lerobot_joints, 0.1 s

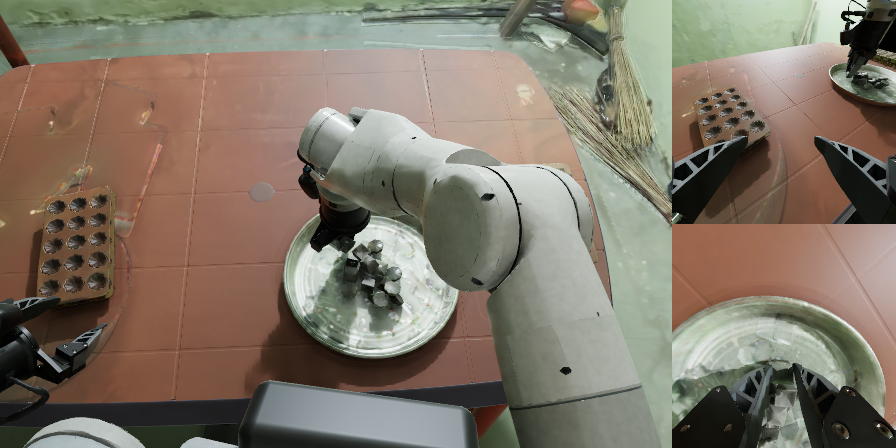R joints -165 108 115 -54 122 48 24, 467 49 27, 0 0 -100, 87 -50 0, 24. L joints 131 -75 -150 -121 -9 30 -70, 251 412 103, 75 -29 -59, -36 -93 1, 82. Camera 5 2 856, 51 7 -85, 14 -99 0
{"right_j1.pos": -165.4, "right_j2.pos": 108.2, "right_j3.pos": 114.6, "right_j4.pos": -53.8, "right_j5.pos": 121.9, "right_j6.pos": 47.9, "right_j7.pos": 24.4, "right_grip.pos": 30, "left_j1.pos": 131.0, "left_j2.pos": -74.8, "left_j3.pos": -149.9, "left_j4.pos": -121.0, "left_j5.pos": -8.8, "left_j6.pos": 29.7, "left_j7.pos": -70.2, "left_grip.pos": 100}

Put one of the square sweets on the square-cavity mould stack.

{"right_j1.pos": -158.5, "right_j2.pos": 106.7, "right_j3.pos": 115.9, "right_j4.pos": -58.3, "right_j5.pos": 121.5, "right_j6.pos": 49.1, "right_j7.pos": 27.0, "right_grip.pos": 0, "left_j1.pos": 131.0, "left_j2.pos": -74.8, "left_j3.pos": -149.9, "left_j4.pos": -121.0, "left_j5.pos": -8.8, "left_j6.pos": 29.7, "left_j7.pos": -70.2, "left_grip.pos": 100}
